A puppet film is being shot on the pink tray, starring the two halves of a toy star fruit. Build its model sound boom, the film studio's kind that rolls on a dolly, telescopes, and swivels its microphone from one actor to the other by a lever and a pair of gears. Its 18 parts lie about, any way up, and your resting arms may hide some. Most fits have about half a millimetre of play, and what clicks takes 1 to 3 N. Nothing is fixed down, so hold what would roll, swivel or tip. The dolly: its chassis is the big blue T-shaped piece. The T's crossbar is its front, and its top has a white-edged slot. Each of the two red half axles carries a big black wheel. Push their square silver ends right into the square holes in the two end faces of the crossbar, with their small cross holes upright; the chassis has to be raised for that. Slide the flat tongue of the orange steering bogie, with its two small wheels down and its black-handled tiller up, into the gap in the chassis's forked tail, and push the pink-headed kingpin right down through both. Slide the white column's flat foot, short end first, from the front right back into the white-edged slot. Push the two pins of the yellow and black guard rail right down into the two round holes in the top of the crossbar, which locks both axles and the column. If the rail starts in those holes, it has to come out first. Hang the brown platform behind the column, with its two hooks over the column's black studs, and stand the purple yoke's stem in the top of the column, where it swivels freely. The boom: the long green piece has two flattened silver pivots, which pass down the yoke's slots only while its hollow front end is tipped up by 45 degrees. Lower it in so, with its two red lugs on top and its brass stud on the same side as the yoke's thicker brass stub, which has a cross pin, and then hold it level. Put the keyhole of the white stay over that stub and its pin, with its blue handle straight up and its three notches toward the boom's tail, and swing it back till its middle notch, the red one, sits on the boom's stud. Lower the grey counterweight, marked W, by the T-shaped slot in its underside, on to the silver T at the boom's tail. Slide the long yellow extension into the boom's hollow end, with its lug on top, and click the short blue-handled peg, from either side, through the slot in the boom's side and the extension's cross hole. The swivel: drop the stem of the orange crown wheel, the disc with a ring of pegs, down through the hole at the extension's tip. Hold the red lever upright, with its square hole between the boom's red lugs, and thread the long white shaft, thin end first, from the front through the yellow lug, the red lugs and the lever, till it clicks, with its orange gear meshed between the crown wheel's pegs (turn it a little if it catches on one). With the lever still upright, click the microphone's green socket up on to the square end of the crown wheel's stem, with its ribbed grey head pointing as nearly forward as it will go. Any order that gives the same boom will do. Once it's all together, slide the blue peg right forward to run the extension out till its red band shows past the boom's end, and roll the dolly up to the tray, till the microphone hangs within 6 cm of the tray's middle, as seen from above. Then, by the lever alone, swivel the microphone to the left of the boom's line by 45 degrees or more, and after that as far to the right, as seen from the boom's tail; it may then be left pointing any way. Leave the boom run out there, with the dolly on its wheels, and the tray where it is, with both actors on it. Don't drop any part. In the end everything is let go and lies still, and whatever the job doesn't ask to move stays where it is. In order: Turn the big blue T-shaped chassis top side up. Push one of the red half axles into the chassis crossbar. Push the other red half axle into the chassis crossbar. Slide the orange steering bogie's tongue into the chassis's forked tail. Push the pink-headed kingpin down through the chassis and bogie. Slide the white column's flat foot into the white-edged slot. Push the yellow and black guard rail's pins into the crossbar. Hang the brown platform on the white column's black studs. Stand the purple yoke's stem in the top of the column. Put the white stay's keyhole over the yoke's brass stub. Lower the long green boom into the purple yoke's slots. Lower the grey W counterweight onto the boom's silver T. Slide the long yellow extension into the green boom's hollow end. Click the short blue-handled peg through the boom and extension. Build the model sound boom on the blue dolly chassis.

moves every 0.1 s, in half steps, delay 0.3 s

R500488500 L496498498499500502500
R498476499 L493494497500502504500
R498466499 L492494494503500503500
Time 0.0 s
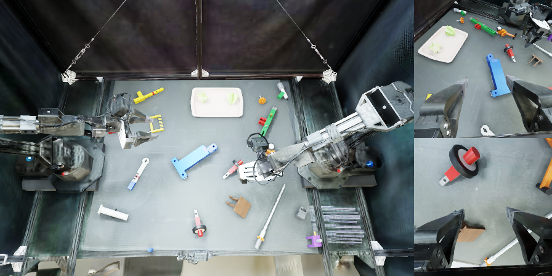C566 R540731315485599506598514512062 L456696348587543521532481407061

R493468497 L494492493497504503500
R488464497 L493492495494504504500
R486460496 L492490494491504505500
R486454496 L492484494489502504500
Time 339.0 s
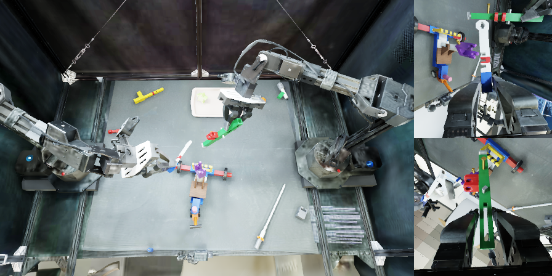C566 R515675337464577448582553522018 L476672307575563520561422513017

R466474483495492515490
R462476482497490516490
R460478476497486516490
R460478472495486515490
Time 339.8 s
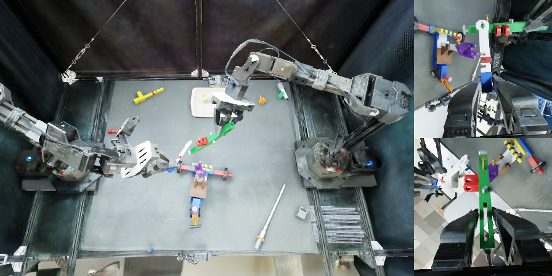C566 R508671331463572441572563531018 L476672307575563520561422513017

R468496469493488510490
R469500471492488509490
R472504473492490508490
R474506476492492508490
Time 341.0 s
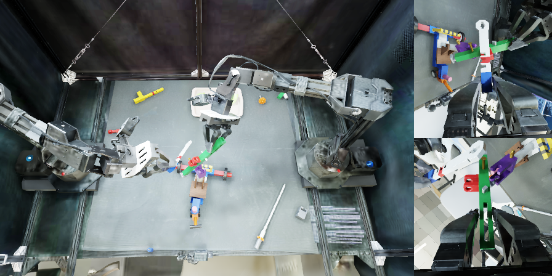C566 R502676320471564429562569536018 L476672307575563520561422513017

R485502489496498505490
R486504492
R484504491
R487506490
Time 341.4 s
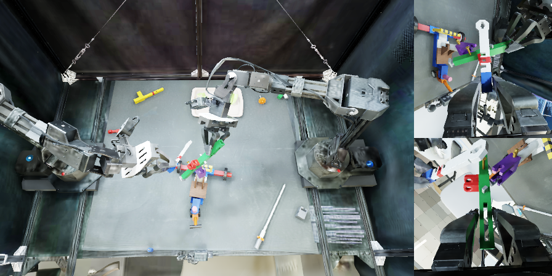C566 R501677318472562427561570536018 L476672307575563520561422513017

R486506492
R486508492
R486506492
R487506490
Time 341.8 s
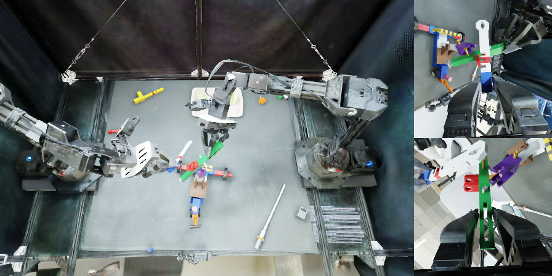C566 R501679318473562426561571536018 L476672307575563520561422513017

R487508490
R487508490
R487504494
R487500494
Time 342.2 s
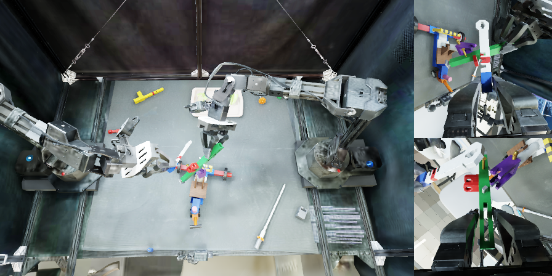C566 R500681317473562426561571536018 L476672307575563520561422513017

R487496494
R488496497
R489496495
R487498494
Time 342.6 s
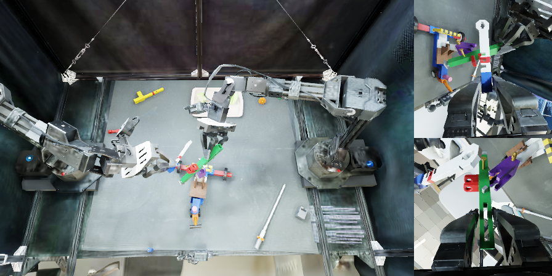C566 R500682317473562426561571536018 L476672307575563520561422513017

R491498496
R493496497
R496496500
R497496501
R497496501
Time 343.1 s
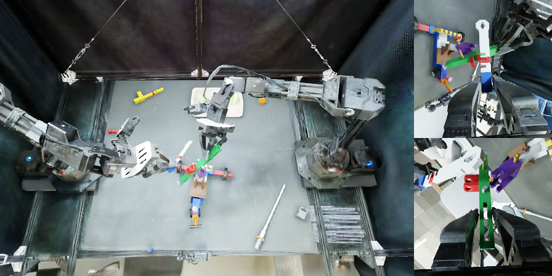C566 R499682316472560426560572535018 L476672307575563520561422513017

R497496501
hold
hold
hold
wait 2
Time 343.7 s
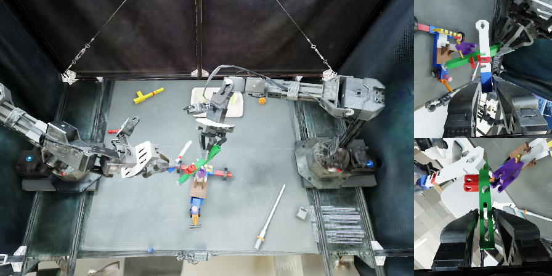C566 R499682316471560425560572535018 L476672307575563520561422513017

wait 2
R502500501503502499490
R500502500503504497490
R503506499
R503506499
R503504497
R504506500
R505508498
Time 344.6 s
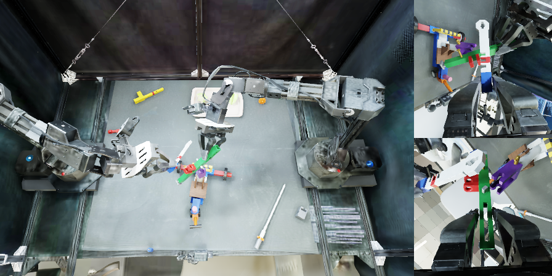C566 R498682316471561427561571535018 L476672307575563520561422513017

R505508498
R506510501
R508508497
R505510498
R505512498
R505512498
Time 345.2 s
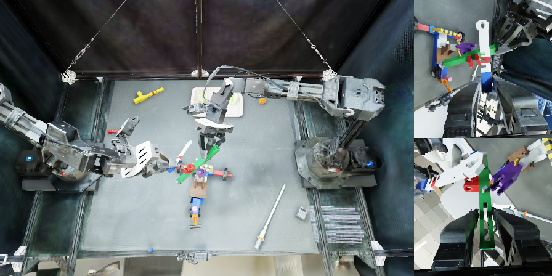C566 R498683316470561427560571535018 L476672307575563520561422513017

R506516496
R506518496
R506518496
R506518496
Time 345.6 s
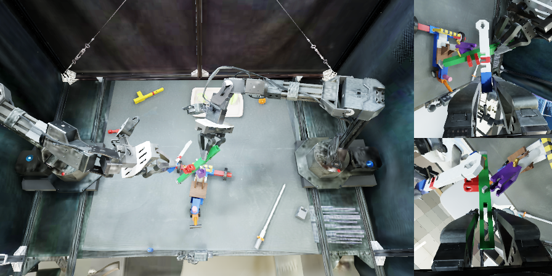C566 R498683316470562427560572536018 L476672307575563520561422513017

R505520498
R505522498
R505520498
R505518498
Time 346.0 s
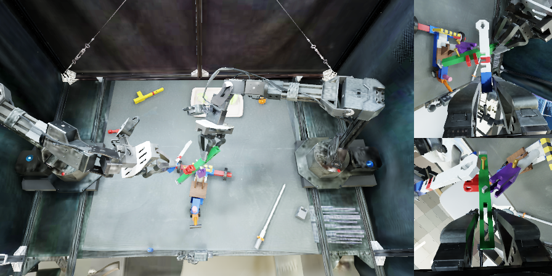C566 R498684316470562427560572536018 L476672307575563520561422513017

R505514498
R505510498
R505512498
R505510498
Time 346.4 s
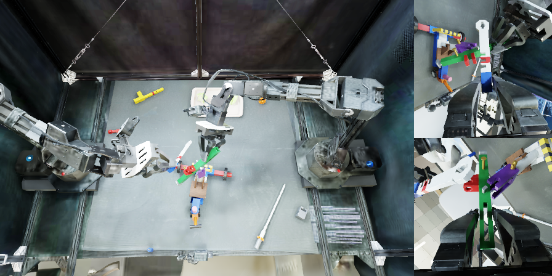C566 R498686316470562427560572536018 L476672307575563520561422513017

R504510500
R504506500
R503504499
hold
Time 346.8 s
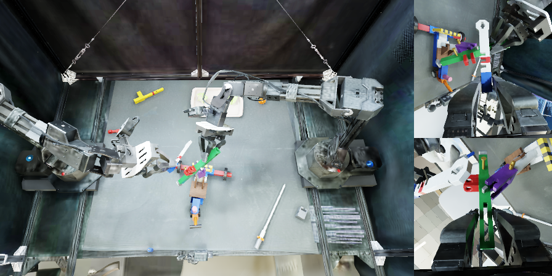C566 R498687316470562427560571536018 L476672307575563520561422513017

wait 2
R500498500500506500490
R499498497502512501490
R500496496502512501490
R500490496501506503490
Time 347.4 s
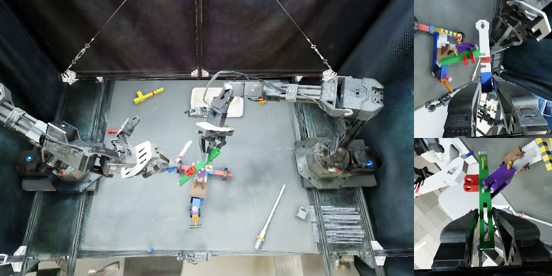C566 R499688316471562427561571535018 L476672307575563520561422513017

R501488498
R503490499
R503490499
R502488501
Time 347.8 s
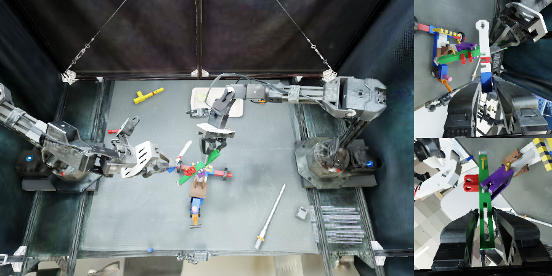C566 R499689316468562429563570533018 L476672307575563520561422513017

R500492500
R499494502
hold
hold
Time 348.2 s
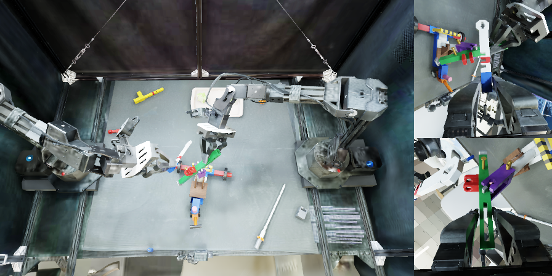C566 R499688316467562429563571533018 L476672307575563520561422513017

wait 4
R499502502
R499502502
R499504502
R500506500
R500506500
R500508500
R500508500
R500510500
R500508500
R500508500
R500510500
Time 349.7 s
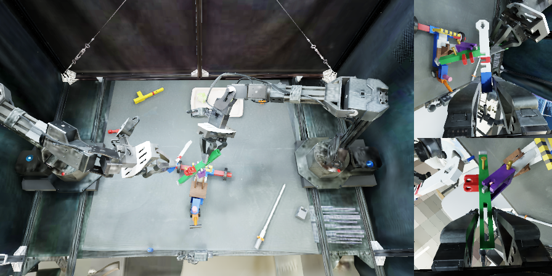C566 R499688316466562429563571532018 L476672307575563520561422513017

R500512500
R500516500
R500518500
R498516499
R499518502
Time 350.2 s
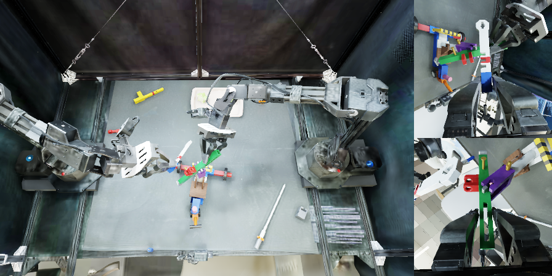C566 R499689316466562429562571533018 L476672307575563520561422513017

R500520500
R501520498
R500520500
R500516500
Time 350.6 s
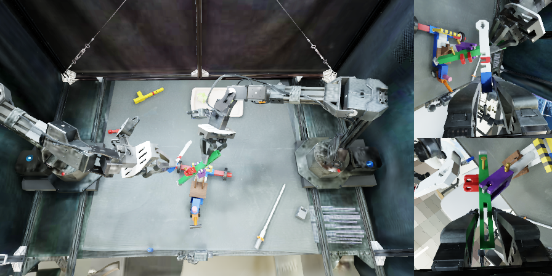C566 R499690316466562429562571533018 L476672307575563520561422513017

R500512500
R500512500
R500510500
R500510500
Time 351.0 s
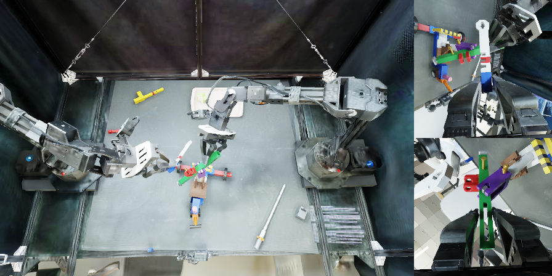C566 R499691316466562429562571533018 L476672307575563520561422513017

R500506500
hold
hold
hold
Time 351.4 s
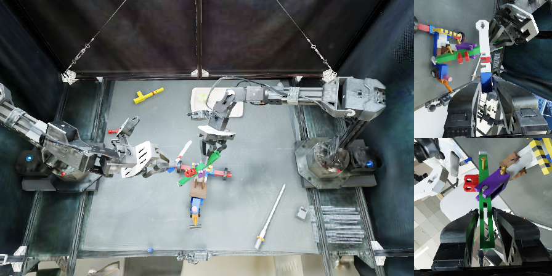C566 R499692316467562429562571533018 L476672307575563520561422513017

hold
R500502500
R500506500
R499504502
R500504500
R500504500
R502506501
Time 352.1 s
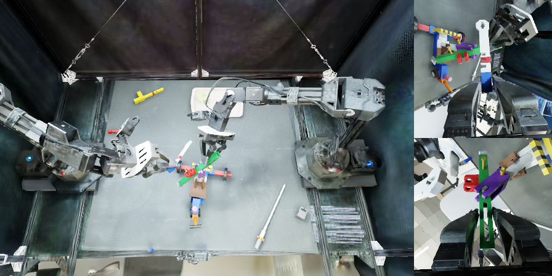C566 R499693316467562429562571533018 L476672307575563520561422513017

R502504501
R499504502
hold
R501504503
R500504500
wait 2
R500504500
R500504500
R504508502493504512490
R506508502489506526490
R506506507489508519490
R507508509489506521490
R508510508486504527490
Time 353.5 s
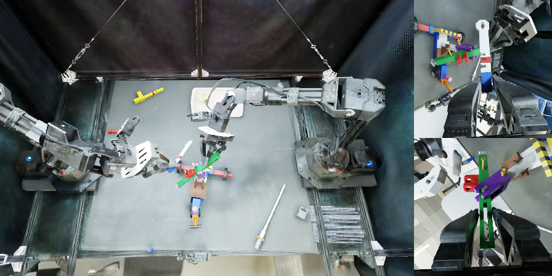C566 R498693315463558427558575531018 L476672307575563520561422513017

R506508507489504519490
R506508507488504519490
R504508506488502523490
R505508509487502520490
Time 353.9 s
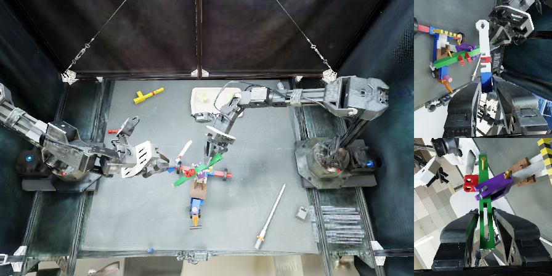C566 R499694315455548424547585525018 L476672307575563520561422513017

R503508508484504521490
R504510506483502523490
R504508506487502520490
R503508508486504522490
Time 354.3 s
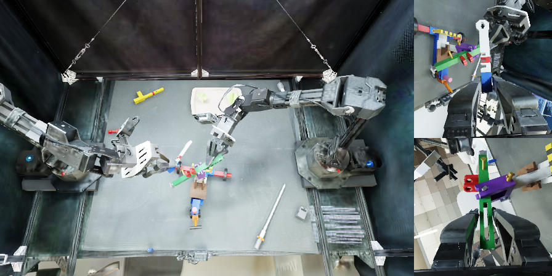C566 R500695315449536422535592520018 L476672307575563520561422513017

R504510506484502526490
R504510506485502520490
R503508508485502520490
R503510508485504524490
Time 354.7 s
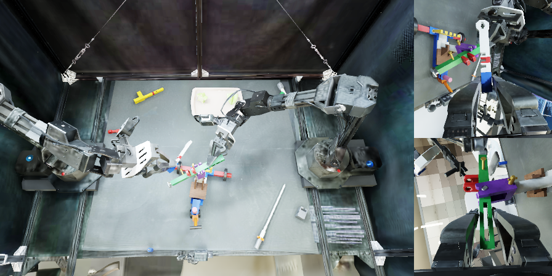C566 R500696315445522420520597513018 L476672307575563520561422513017

R501510507486504522490
R501506507491504511490
R501504507
R501504507
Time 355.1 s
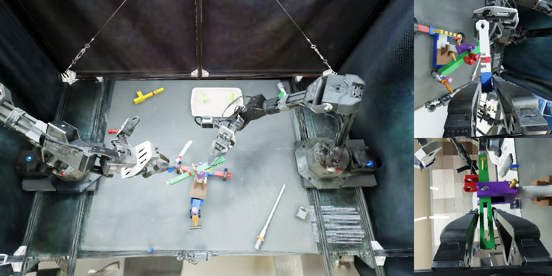C566 R500697315442505418503600504018 L476672307575563520561422513017

R501504507
R501502507
R502502505
R501502507
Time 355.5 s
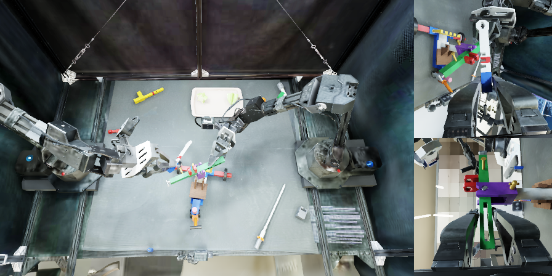C566 R500697316442500419499600501018 L476672307575563520561422513017

R502504505
R502502505
R502502505
R502502505
R501502507
R501502507
R501504507
R502502505
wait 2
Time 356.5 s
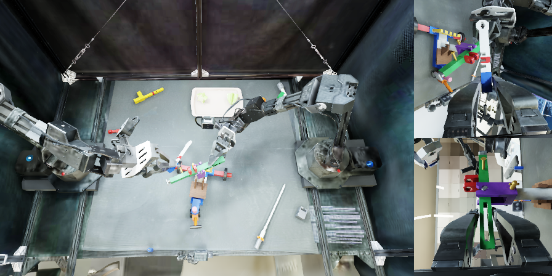C566 R500697316441500419499600501018 L476672307575563520561422513017

hold
R504502502 L508506512492502503490
R501502503 L514512523486502507490
R501502503 L518514529474502515490
R501502503 L518512529466504518490
L518510525459504519490
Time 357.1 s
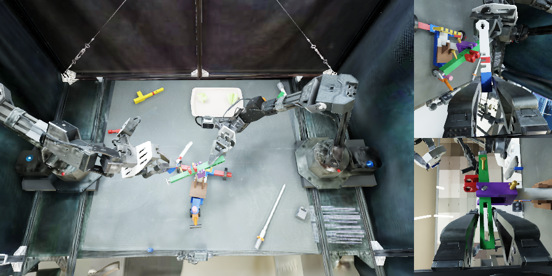C566 R500697316441500419499600501018 L477673307575564517563423514017

R502504501 L517508521456504520490
L518506519456502522490
R501502503 L516504518456502522490
L518506519456504522490
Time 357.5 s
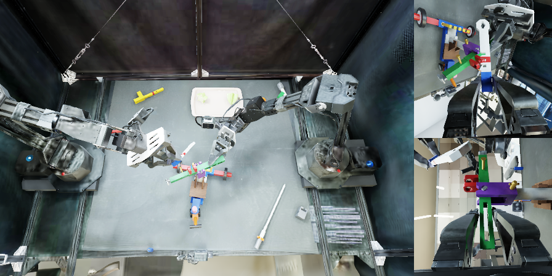C566 R500697316441500419499600501018 L479676313567574503572435523017

L516504518456504520490
L517502521456502520490
L517500516455504520490
L517502516456504520490
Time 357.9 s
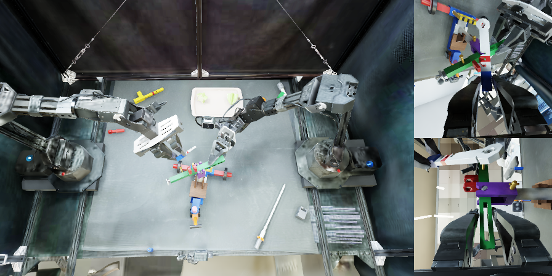C566 R500697316441500419499600501018 L481679316555582482581453534017

L518500519456504520490
L518498519456504520490
R501504503 L518498519456506520490
R501502503 L517498516462504518490
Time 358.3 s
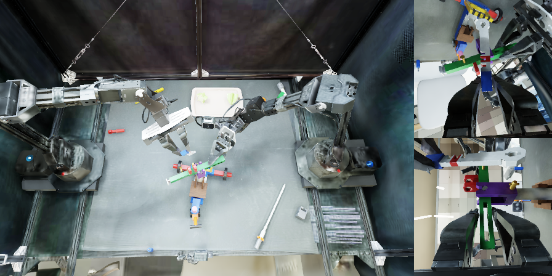C566 R500697316441500419499600501018 L484681320543581461587473541017

L516496513468504514490
L514492508475502509490
L513490501486500503490
L513490495492498499490
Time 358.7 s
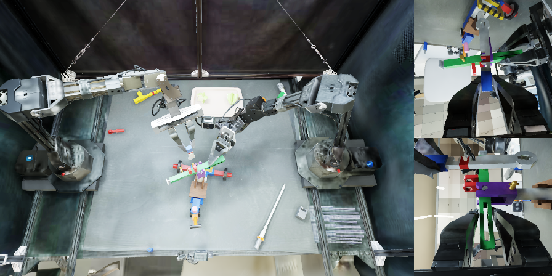C566 R500697316441500419499600501018 L486683323531576442591495541017

L514488487494498498490
L515488485
L512488488
L509486489
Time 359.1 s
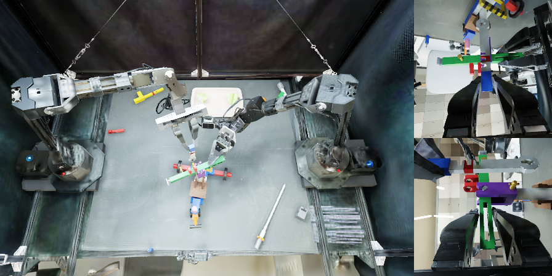C566 R500697316441500419499600501018 L488684324528572437591501541017

R504502502 L506486492
R504504502 L503484493
R502502501 L504484491
L503486493
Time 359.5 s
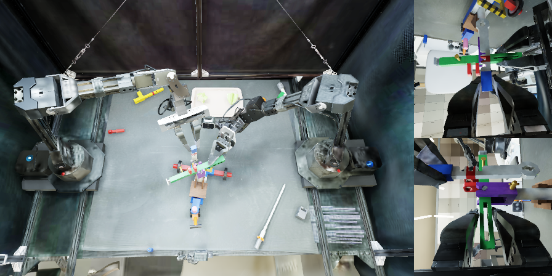C566 R500697316441500419499600501018 L489685323528572437591501541017

L501488494
L500492496
L501492498
L499494497
